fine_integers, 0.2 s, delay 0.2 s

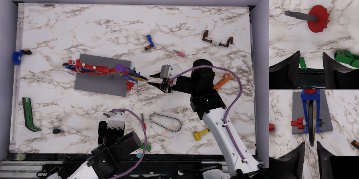R 398 -73 158, 23 93 -30, 97 -24 2, 25. L 189 90 87, 45 8 -89, -9 -99 -13, 41. Camera 301 0 853, 8 -1 -100, 0 -100 1
39794,-7332,15782,-16242,-12919,-12156,2484,18853,8962,8733,-29453,1811,-6906,4134

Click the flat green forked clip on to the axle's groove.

39787,-7326,15791,-16245,-12913,-12138,2498,13036,12495,6973,-30753,-124,-2658,4132
